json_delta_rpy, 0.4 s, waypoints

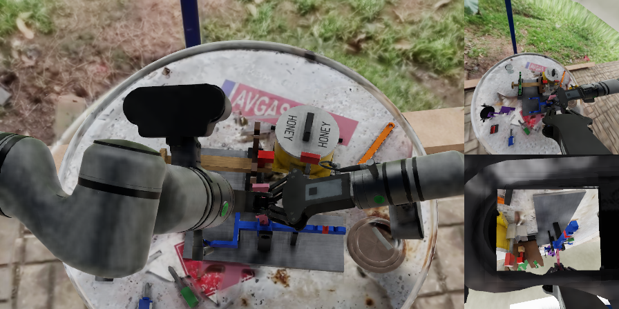R 363 5 114, -1 91 -42, -99 5 13, 6. L 320 26 214, 42 -27 -87, -16 -96 22, 20. Camera 12 29 846, 51 2 -86, 4 -100 0

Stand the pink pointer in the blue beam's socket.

{"right": {"position": {"x": -2.6, "y": -2.7, "z": -1.3}, "rotation": {"roll": 2.1, "pitch": -3.0, "yaw": 0.1}, "grip": 0.00}, "left": {"rotation": {"roll": -0.1, "pitch": 0.1, "yaw": 0.1}}}
